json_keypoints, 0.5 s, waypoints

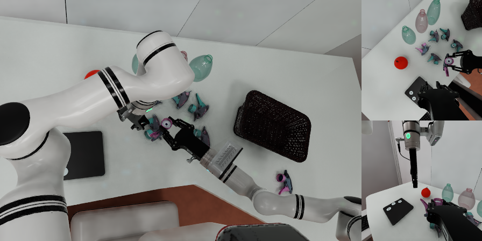R 332 -24 155, 70 63 -33, 67 -74 0, 31. L 336 93 198, -1 -1 -100, -71 -71 1, 32. Camera 158 207 861, 24 -35 -91, -10 -94 34
{"right": {"points": [247.5, -99.7, 194.0, 314.6, -4.7, 154.9, 348.8, -42.6, 154.9]}, "left": {"points": [336.9, 94.2, 318.1, 317.8, 75.0, 198.3, 354.8, 112.0, 197.8]}}

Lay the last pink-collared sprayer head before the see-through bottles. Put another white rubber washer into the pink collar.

{"right": {"points": [253.1, -80.5, 211.3, 310.5, -10.2, 132.2, 323.2, -25.5, 130.3]}, "left": {"points": [316.3, 201.8, 255.5, 300.5, 181.8, 135.4, 332.4, 223.0, 135.6]}}
